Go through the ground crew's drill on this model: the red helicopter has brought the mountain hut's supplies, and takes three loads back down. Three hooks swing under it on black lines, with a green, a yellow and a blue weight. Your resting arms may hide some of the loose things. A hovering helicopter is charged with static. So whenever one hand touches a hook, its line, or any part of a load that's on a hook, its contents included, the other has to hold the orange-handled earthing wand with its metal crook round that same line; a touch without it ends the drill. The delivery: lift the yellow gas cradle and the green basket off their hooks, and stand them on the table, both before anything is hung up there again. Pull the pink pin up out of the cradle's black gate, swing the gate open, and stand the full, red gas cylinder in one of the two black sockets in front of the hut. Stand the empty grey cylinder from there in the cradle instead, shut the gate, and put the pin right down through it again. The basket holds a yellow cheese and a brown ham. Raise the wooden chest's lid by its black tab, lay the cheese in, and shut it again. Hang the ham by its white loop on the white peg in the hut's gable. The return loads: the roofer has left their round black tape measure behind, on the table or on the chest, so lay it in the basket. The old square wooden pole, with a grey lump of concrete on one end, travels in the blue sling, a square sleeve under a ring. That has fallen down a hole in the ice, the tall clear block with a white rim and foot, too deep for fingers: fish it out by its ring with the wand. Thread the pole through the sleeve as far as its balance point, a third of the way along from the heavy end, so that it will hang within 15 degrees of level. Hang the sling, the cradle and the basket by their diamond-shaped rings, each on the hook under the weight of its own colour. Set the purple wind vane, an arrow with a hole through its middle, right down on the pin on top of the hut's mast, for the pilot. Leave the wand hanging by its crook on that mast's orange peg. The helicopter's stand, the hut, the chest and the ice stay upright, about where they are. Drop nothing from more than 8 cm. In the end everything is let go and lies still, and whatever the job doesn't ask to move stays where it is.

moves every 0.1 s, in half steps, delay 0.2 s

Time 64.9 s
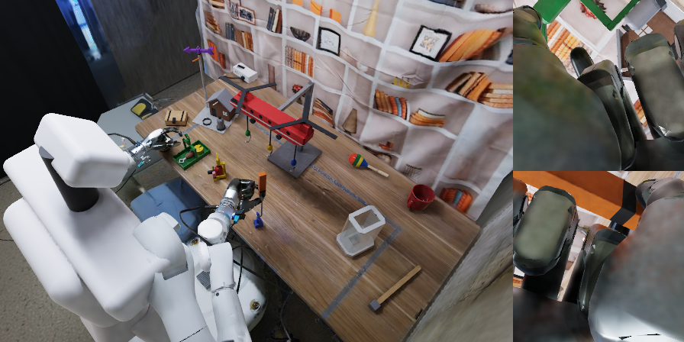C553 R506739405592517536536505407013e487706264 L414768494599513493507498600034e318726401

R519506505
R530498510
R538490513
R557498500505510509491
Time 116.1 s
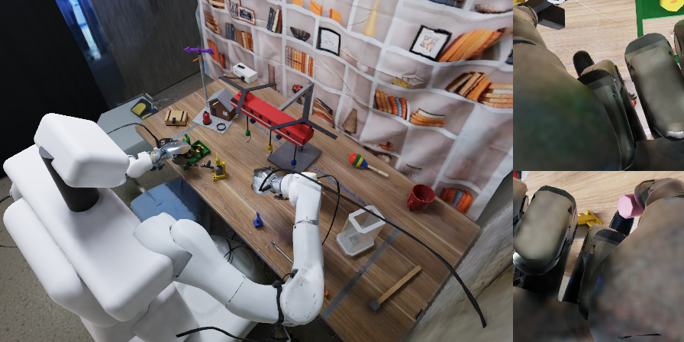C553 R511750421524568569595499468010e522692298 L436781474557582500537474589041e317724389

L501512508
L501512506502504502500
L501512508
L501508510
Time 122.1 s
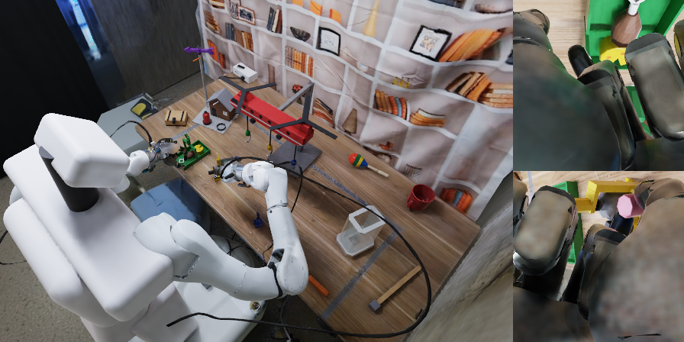C553 R477761443523568570595501468010e517711321 L420776469537593501506497600025e324726373

R440524536 L478496545497480506500
R440526536500498498494 L488504542499478506500
R448530533e484512545 L493510535499480504500
R453528529e487508538 L502514526496484503500
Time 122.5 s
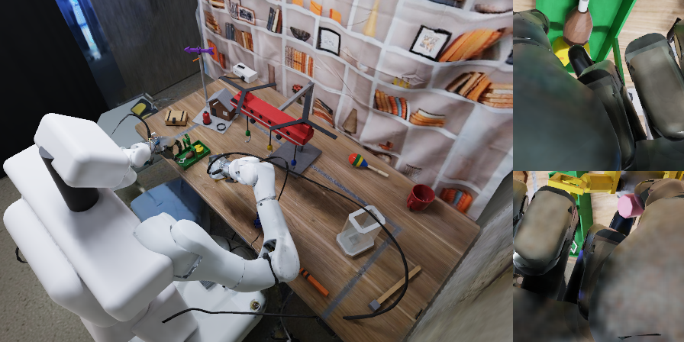C553 R463766451522568570595501470010e513717331 L414776479531595505489498599025e332733377

R467522525 L499512522498486502500
R482512513 L504506512498492500500
R489514510 L507512507498494502500e516512514
R494516513500500498494 L506516511500494502500
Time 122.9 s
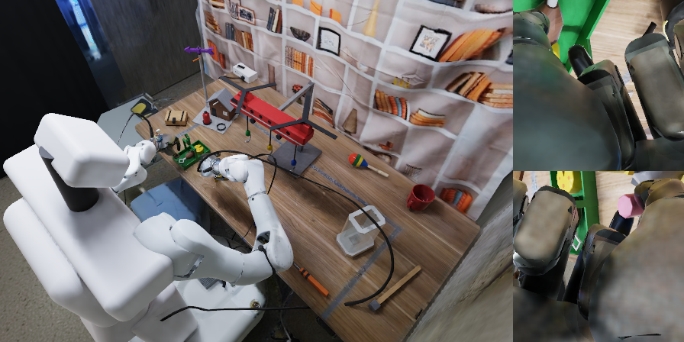C553 R458770454521568570596501471010e510719336 L414778482529596506482499598025e338737380

R489518512 L510518511498494500500
R491514511 L507514509
R493512509 L507512507500496500500
R495512509498498498494 L505512507500496502500
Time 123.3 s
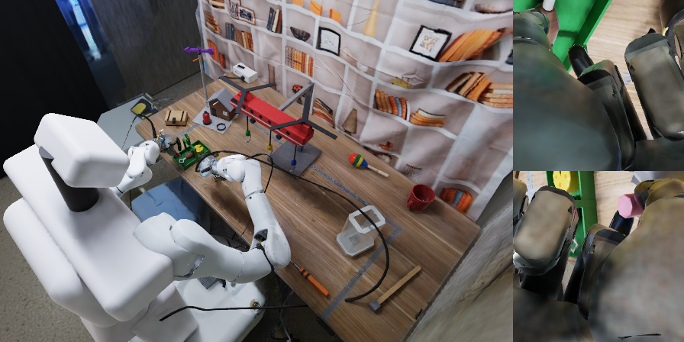C553 R456773457522568570596500471010e509720338 L414781484527596507478500597025e341739382

R495512509 L505512507500494502500
R495510509 L507512505
R497506506 L506510501
R499502504 L502504502
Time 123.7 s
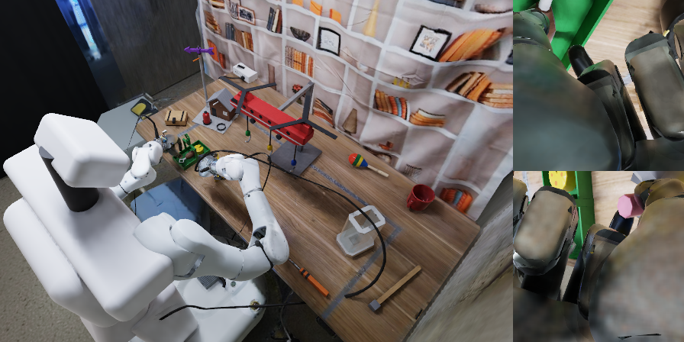C553 R455776458522569569596499471010e508720340 L415783486526596508475499597025e344741382

hold
hold
hold
hold
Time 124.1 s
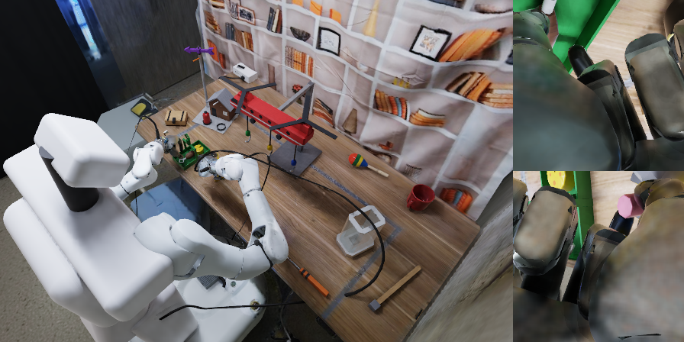C553 R455776459521569570596499471010e508720341 L415783486526596508475499597025e344741382

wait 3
R502504500
R504506497
R504510497
R502512498
R500514498
R499514496
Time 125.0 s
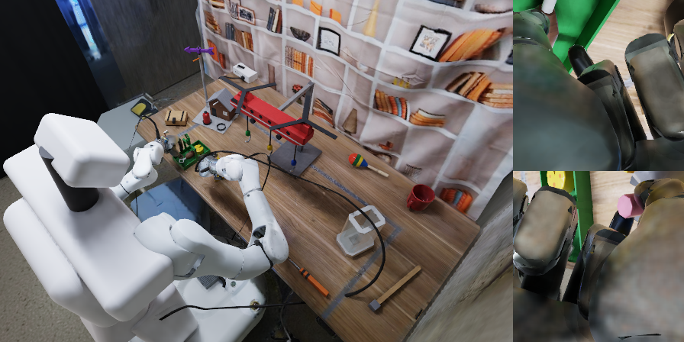C553 R455777459522568570596499471010e508720341 L415783486526596508475499597024e345741383

R499516496
R499518496
R501524494
R503528492
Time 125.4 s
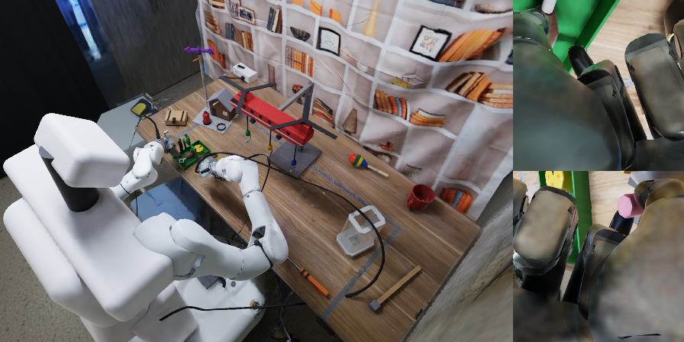C553 R455778460521568571596500472010e507720341 L415783486526596508475499597024e345741383

R503530490
R502536486
R504540483
R503540481494502499494
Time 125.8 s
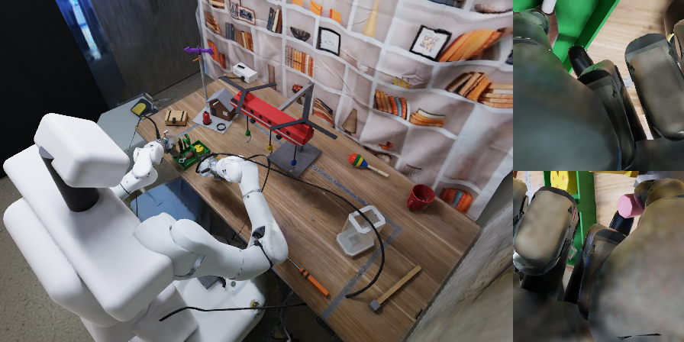C553 R455778461521566572596501472010e507720341 L415783486526596508475499597024e345741383

R505540479494502499494
R505540479492502497494
R507540477492500497494
R507538477492500497494
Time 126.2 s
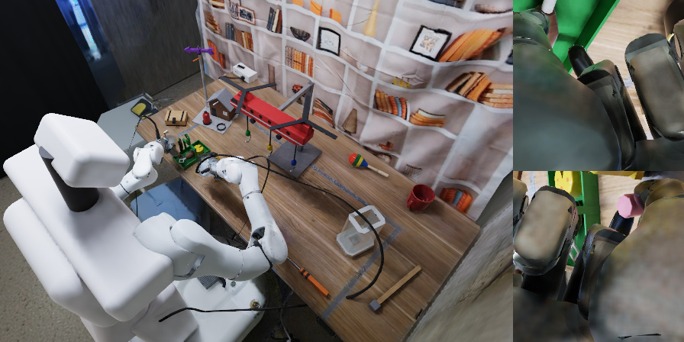C553 R454778462520565573596502471010e507721340 L415783486526596508475499597024e345741383

R507538477492502497494
R509540477490502497494
R509538477490502497494
R507538477492500497494
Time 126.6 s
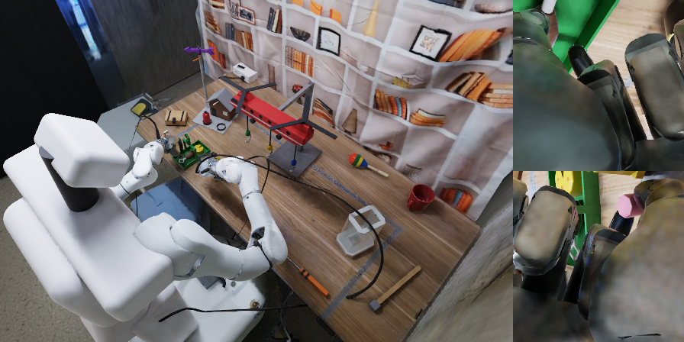C553 R454778462520565573596502472010e507721340 L415783486526596508475499597024e345741383

R509538477492500497494
R511540476492502497494
R511540476492502497494
R509538477492502497494
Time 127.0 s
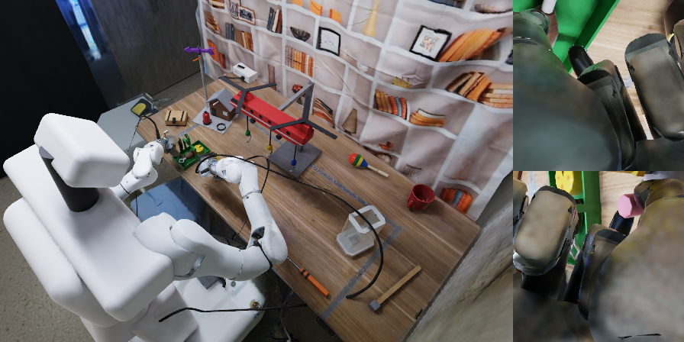C553 R454778462520565573596502472010e507721340 L415783486526596508474499597024e345741383

R509538477490502497494
R500500500500500500494
hold
R502506498
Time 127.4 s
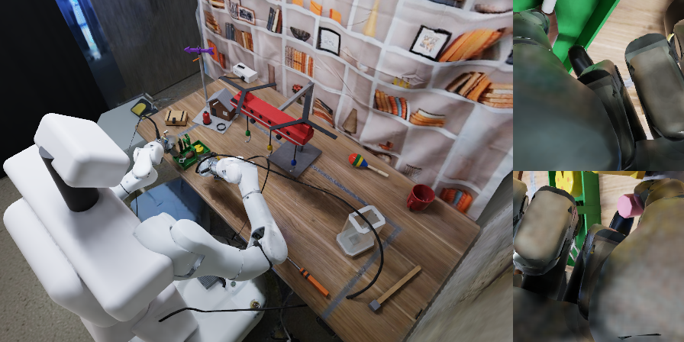C553 R454778462520565573596502472010e507721340 L415783486526596508474499597024e345741383

R502506498
R501506496
R499498494
R499490492
R500490488499514504494
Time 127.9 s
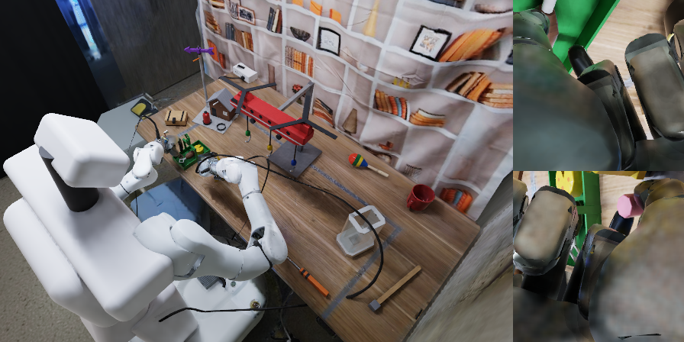C553 R454777462520566573596502472010e506722339 L415783486526596508474499597024e345741383

R504494485501526510494
R502502482501524510494
R499506480501520510494
R500504484501522510494
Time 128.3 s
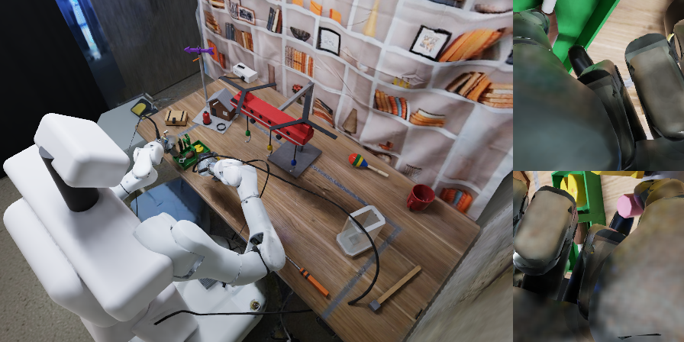C553 R455776460527566570591505460010e504725335 L415783486526596508474499597024e345741383

R502506484499522510494
R498506486499510506494
R499504492
hold
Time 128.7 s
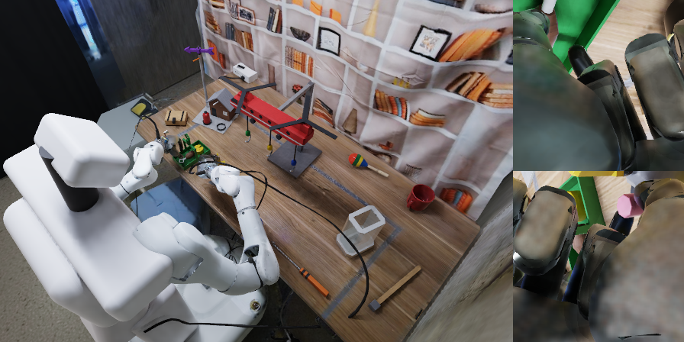C553 R455777457532567567585511449010e501729329 L415783486526596508474499597024e345741383

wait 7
R498500502
R497498505
R499502504
R500506502
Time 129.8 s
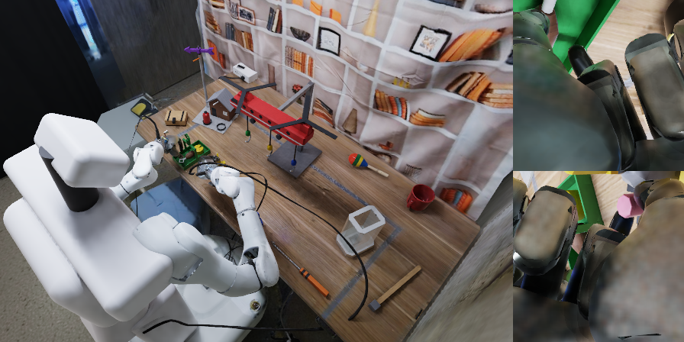C553 R455777457532567567585511449010e501729329 L415783486526596508474499597024e345741383

R500508502
R498508502
R498510500
R498512500
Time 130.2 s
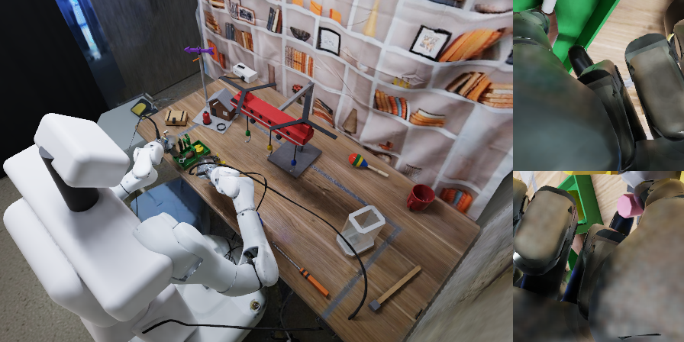C553 R455778458532567567585510449010e500729329 L415783486526596508474499597024e345741383

R498510500
R500506498
hold
hold
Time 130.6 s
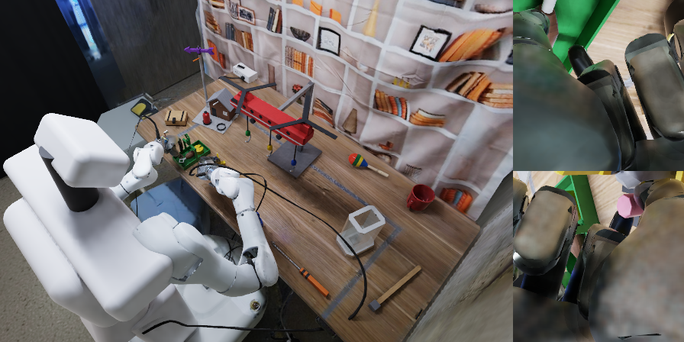C553 R455779458532567567585511449010e500729329 L415783486526596508474499597024e345741383

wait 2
R498506500
R498514500
R500512500
R500512500
R500514500
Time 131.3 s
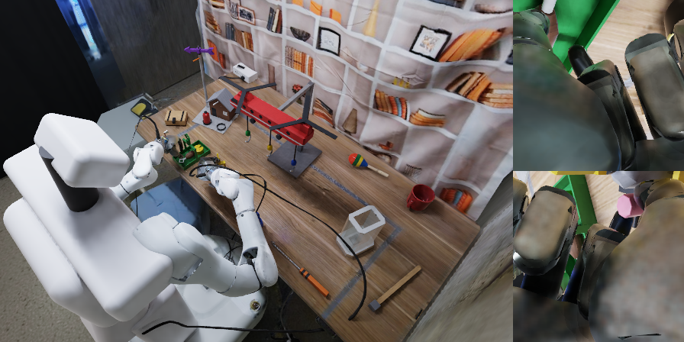C553 R455781458532567567585511449010e500730329 L415783486526596508474499597024e345741383

R500516500
R500514498
R500508500500502500518
R500504500500502500518
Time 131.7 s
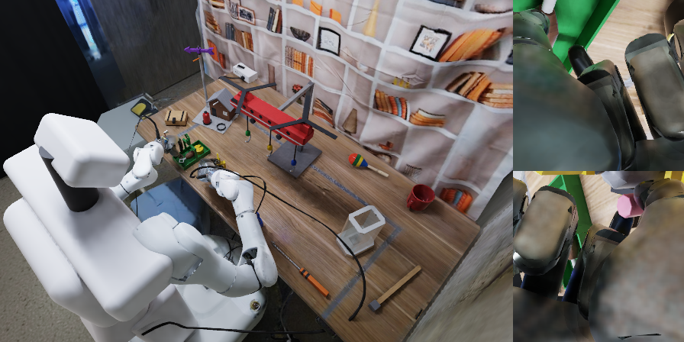C553 R455783458532567567585511449010e500730328 L415783486526596508474499597024e345741383

R500502498500500500511
hold
hold
hold
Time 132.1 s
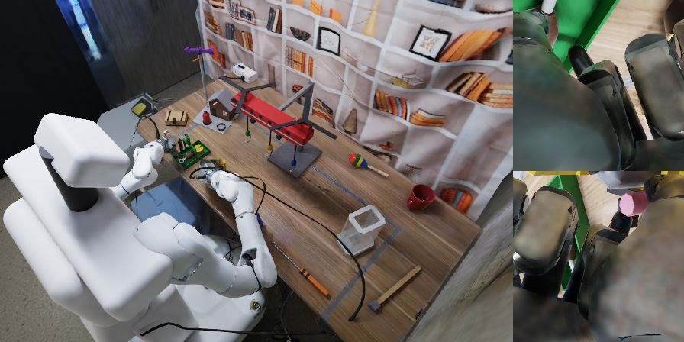C553 R455783458532567567585511448021e500730327 L415783486526596508474499597024e345741383

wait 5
R491478481
R482456460
R513438446500502500500
R548432439502504500500
R572444452502508498500
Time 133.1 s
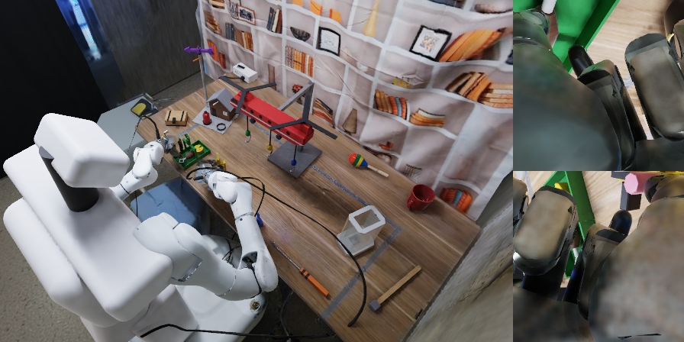C553 R455774449531568566585511448021e502728321 L415783486526596508474499597024e345741383

R568458462502506498500
R564464467502506498500
R544478480
R544482480500504498500
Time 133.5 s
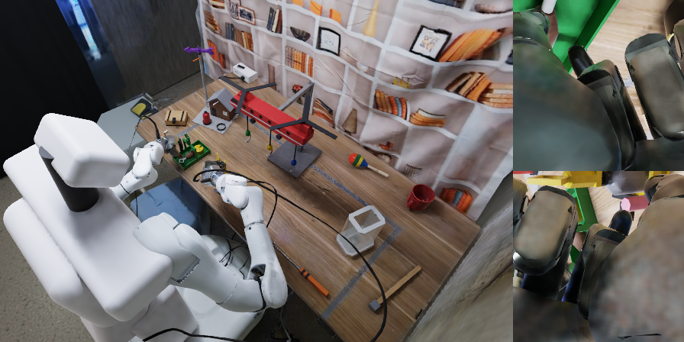C553 R466767442534567565583511445021e506724312 L415783486526596508474499597024e345741383

R551478471500504500500
R568474466500506498500
R546482480
R546484482500506498500
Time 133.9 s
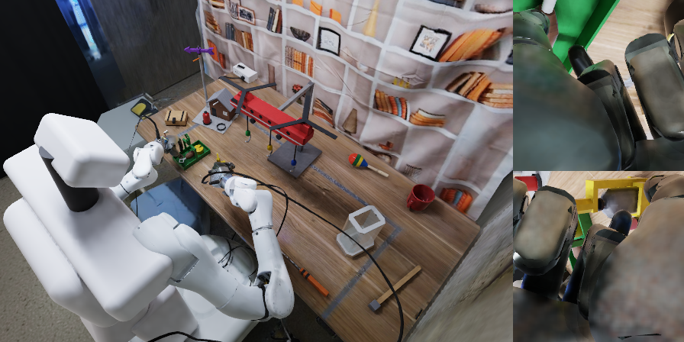C553 R475763436536568564581511443021e509718306 L415783486526596508474499597024e345741383

R553484473
R570482468500506500500
R550488479500506500500
R550490479500506498500
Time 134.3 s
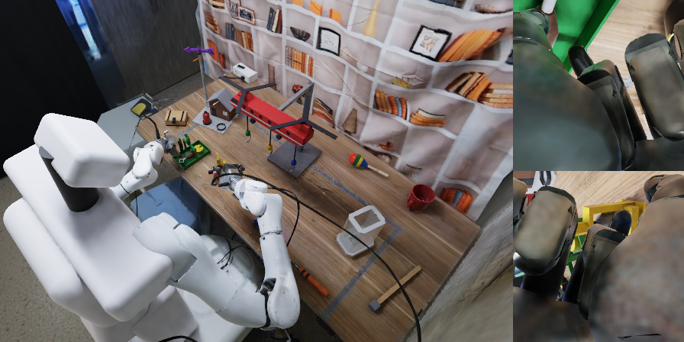C553 R485759431538568563580511441021e512712299 L415783486526596508474499597024e345741383

R554488470500506500500
R572484466500508498500
R549492477
R549492477500506500500
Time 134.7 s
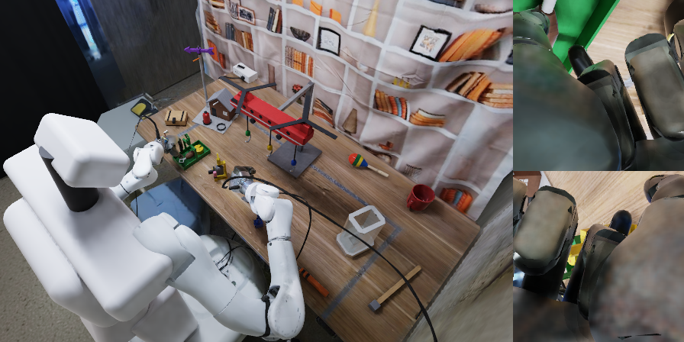C553 R495757426540567562578511438021e513705292 L415783486526596508474499597024e345741383

R556490470500506502500
R570490468500508498500
R551494477500506498500
R540496480e490500485
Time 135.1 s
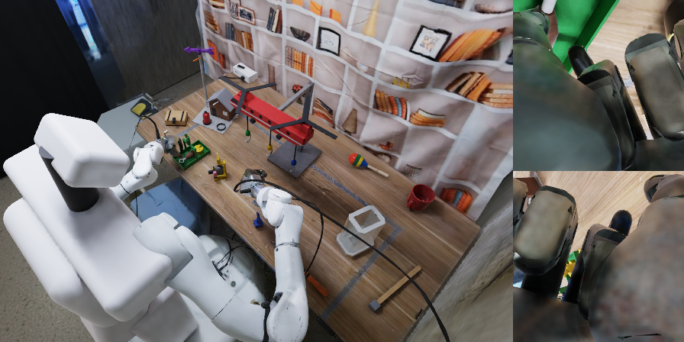C553 R505755421542567561576511435021e513699286 L415783486526596508474499597024e345741383

R536496481498504500500e488510487
R536496483500506502500
R529494488
R527498488
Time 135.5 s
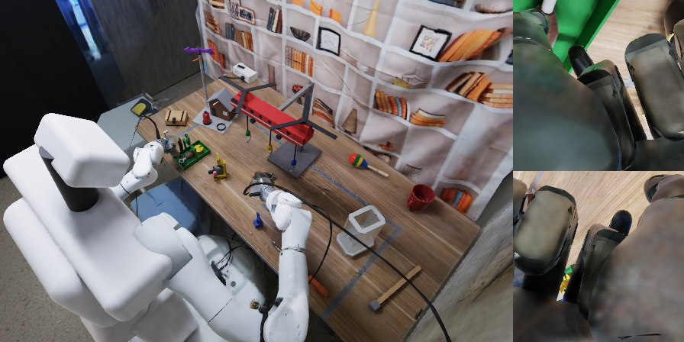C553 R512753417543567560574511434021e511697283 L415783486526596508474499597024e345741383

R521498491498504498500e490524497
R519498491e486534500
R513496494
R517496494
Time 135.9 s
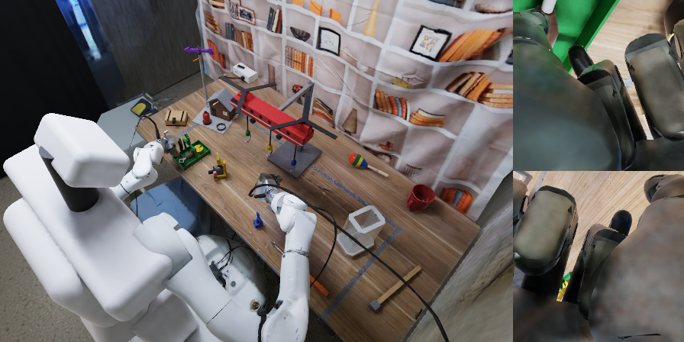C553 R516753416545567559573510433021e510697282 L415783486526596508474499597024e345741383

R517498494
R513500494e490522499
R508500497e490524501
hold
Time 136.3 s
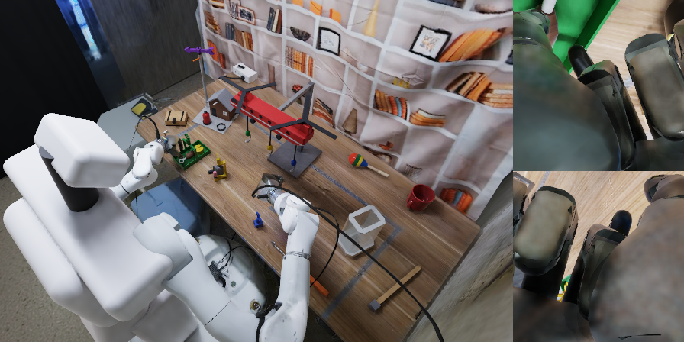C553 R518753414545567559573509433021e509699282 L415783486526596508474499597024e345741383

hold
hold
hold
L506518501
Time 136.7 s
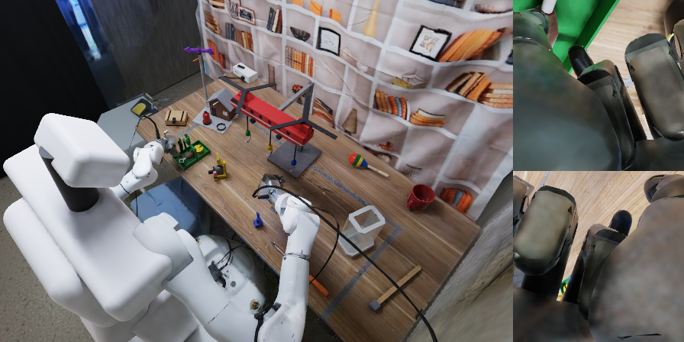C553 R518752415545567559573510433021e509701282 L415783486526596508474499597024e345741382

L512538500
L512542498
L510536499
L508524501
L508520499
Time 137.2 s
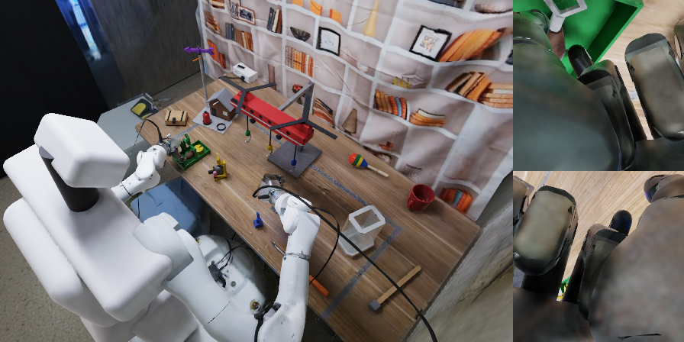C553 R518752415545567559573510432021e509701282 L417790487526596508474499597024e346741382

L506510499498502500476
L504504497498502500476
hold
hold
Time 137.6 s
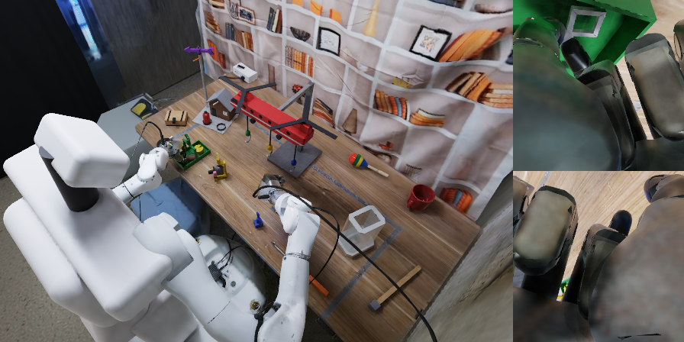C553 R518752415545567559573510432021e509701282 L418793486526596507475500597004e347742382

hold
L498484498
L497468496
L491462491
